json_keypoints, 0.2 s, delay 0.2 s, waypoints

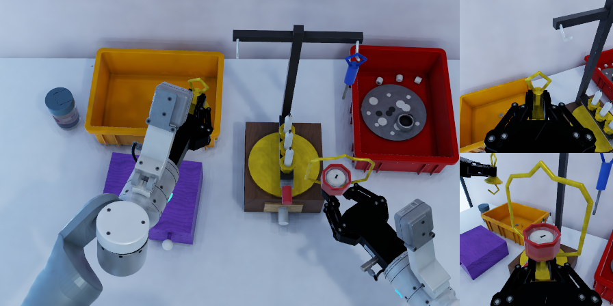R 466 -50 195, 80 59 -12, 60 -80 0, 17. L 570 158 271, 92 -26 -29, -30 -95 -10, 14. Camera 97 94 1056, 44 1 -90, 3 -100 0
{"right": {"points": [370.3, -120.9, 209.7, 455.0, -35.2, 195.0, 476.8, -64.7, 194.9]}, "left": {"points": [459.9, 190.0, 304.9, 565.4, 142.3, 268.9, 575.5, 174.1, 272.2]}}

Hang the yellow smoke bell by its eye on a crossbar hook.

{"right": {"points": [370.1, -120.6, 210.1, 459.8, -41.7, 195.2, 471.7, -57.7, 195.2]}, "left": {"points": [466.1, 132.5, 318.7, 576.9, 86.8, 306.9, 582.9, 105.9, 306.9]}}
